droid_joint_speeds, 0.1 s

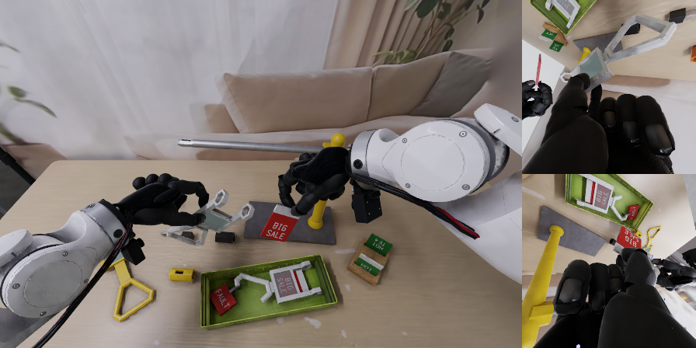R joints -52 -44 51 -114 -16 20 53, 420 -54 269, -37 64 -67, -92 -16 35, 1, tips 1 -145 194, 15 -150 191, -4 -123 119, -5 -129 104, 21 -117 96. L joints 84 -33 -59 -118 20 11 -6, 441 104 237, 1 -87 -50, 100 2 -1, 8, tips -6 146 201, 10 156 184, -4 127 108, 4 136 94, 15 128 80. Camera 162 -9 622, 70 1 -72, 0 -100 -1

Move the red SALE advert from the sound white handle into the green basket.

[-0.03, -0.04, -0.47, 0.28, -0.28, -0.21, 0.26, 1.00, 0.000, 0.000, 0.000, 0.000, 0.000, 0.000, 0.000, 0.000, 0.000, 0.000, 0.000, 0.000, 0.000, 0.000, 0.000, 0.00, 0.00, 0.00, 0.00, 0.00, 0.00, 0.00, 1.00, 0.000, 0.000, 0.000, 0.000, 0.000, 0.000, 0.000, 0.000, 0.000, 0.000, 0.000, 0.000, 0.000, 0.000, 0.000]
